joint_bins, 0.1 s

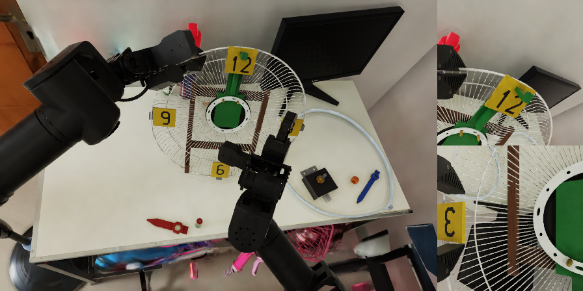R joints -12 -24 25 -111 111 54 74, 548 -369 211, 72 -59 -37, 41 -6 91, 73. L joints -83 19 -64 -83 26 45 -25, 663 -116 364, 62 -63 -47, -76 -32 -57, 3. Camera 158 -11 893, 44 -20 -87, -15 -98 14

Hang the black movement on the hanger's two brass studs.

133 127 129 118 138 128 138 174 128 128 128 127 128 128 128 0
